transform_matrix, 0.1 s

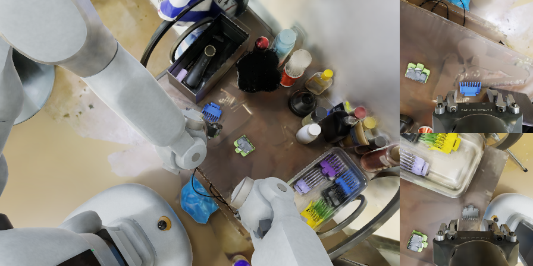R 398 -79 59, 0 0 -100, -91 -41 0, 51. L 442 161 55, 36 19 -91, -47 88 0, 61. Camera 306 -6 962, 11 15 -98, 82 -57 0
right matrix: 0.412 -0.911 -0.001 0.398 -0.911 -0.412 0.002 -0.079 -0.002 0.000 -1.000 0.059; gripper: 0.051
left matrix: -0.806 -0.469 0.361 0.442 -0.429 0.883 0.191 0.161 -0.408 -0.001 -0.913 0.055; gripper: 0.061

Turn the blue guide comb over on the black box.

right matrix: 0.411 -0.911 -0.002 0.398 -0.911 -0.411 0.003 -0.080 -0.003 0.001 -1.000 0.059; gripper: 0.049
left matrix: -0.805 -0.471 0.361 0.445 -0.430 0.882 0.192 0.163 -0.409 0.000 -0.913 0.051; gripper: 0.062
